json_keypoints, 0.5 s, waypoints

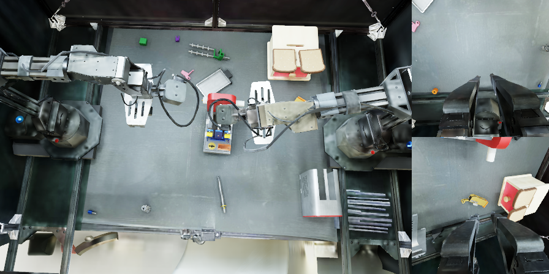R 19 -142 227, 38 -13 -92, 93 9 37, 16. L 3 172 258, 0 -8 -100, -100 0 -1, 13. Camera -277 1 1035, 26 2 -97, 4 -100 -1
{"right": {"points": [-26.5, -125.8, 336.8, 2.4, -143.3, 220.3, 35.3, -140.2, 233.4]}, "left": {"points": [2.2, 181.3, 377.5, -13.9, 171.6, 257.8, 19.4, 171.4, 258.0]}}

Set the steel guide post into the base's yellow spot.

{"right": {"points": [-1.5, -181.2, 378.4, -18.9, -170.7, 258.8, 16.6, -171.0, 258.9]}, "left": {"points": [-44.3, 94.7, 325.4, -73.8, 84.2, 208.3, -46.0, 65.3, 207.8]}}
